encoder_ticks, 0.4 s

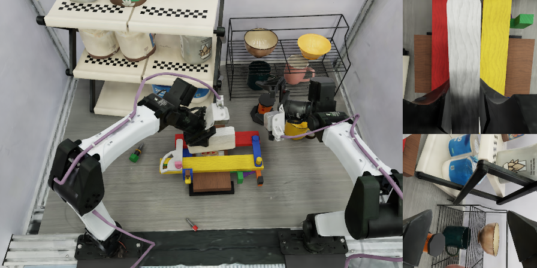R joints 2 77 55 -11 -60 -98, 365 -155 244, 37 89 -26, 44 7 90, 103. L joints -38 96 80 -40 30 40, 283 5 166, 7 -69 -72, -100 -7 -3, 28. Camera -193 21 953, 53 0 -85, -2 -100 -1
2074,2920,2668,1921,1366,937,103,1619,3138,2956,1592,2392,2508,28

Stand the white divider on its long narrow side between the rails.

2068,2930,2660,1883,1363,935,103,1625,3150,2952,1598,2422,2527,0
